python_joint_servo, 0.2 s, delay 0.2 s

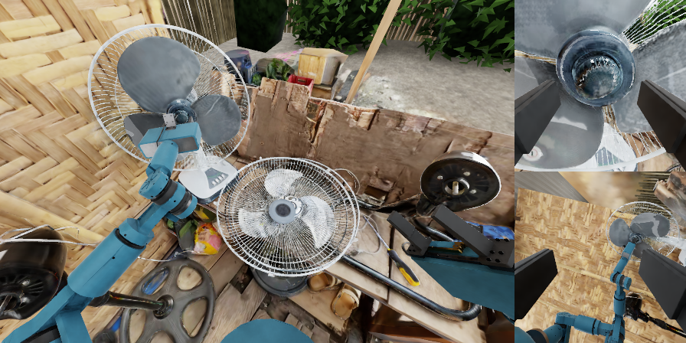R joints 97 -63 46 93 2 34 -77, 423 -213 450, 55 75 36, 35 18 -92, 71. L joints -106 -99 121 -86 67 55 -65, 721 339 416, 94 30 -16, 31 -95 -1, 67. Camera 270 4 727, 64 14 -76, 13 -99 -7
right.servo_j([1.699, -1.104, 0.802, 1.618, 0.041, 0.589, -1.340])
right.gripper.move(0.071)
left.servo_j([-1.842, -1.723, 2.112, -1.497, 1.170, 0.953, -1.142])
left.gripper.move(0.067)

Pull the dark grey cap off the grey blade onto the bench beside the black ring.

right.gripper.move(0.072)
left.servo_j([-1.905, -1.684, 2.129, -1.406, 1.143, 0.943, -1.213])
